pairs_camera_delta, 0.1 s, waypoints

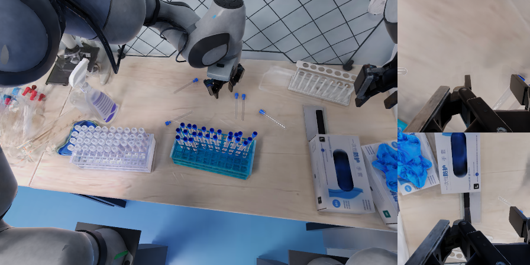R 365 -63 474, 5 43 90, -99 -8 10, 54. L 87 -143 811, 6 43 90, 88 -44 15, 55. Camera 718, -6 -43 -90

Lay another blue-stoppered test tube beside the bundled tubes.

R: position x=+0 y=+0 z=+0 rotation rx=+0.0 ry=-0.1 rz=+0.2 grip=-1 | L: position x=-63 y=-29 z=+3 rotation rx=-2.5 ry=-18.3 rz=-37.1 grip=-1
